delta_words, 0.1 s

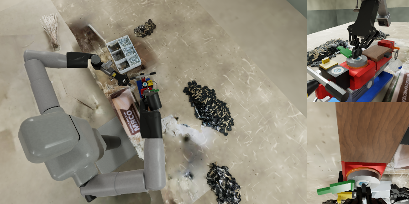R -28 901 286, -15 88 46, -95 0 -30, 6. L -149 956 360, 83 24 -51, -52 0 -85, 0. Camera 1046, 1 97 24, 100 -1 0

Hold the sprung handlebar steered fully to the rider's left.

R left 2 up 1 near 1 tipaway 1 cw 9 tipleft 1 close 6 L right 0
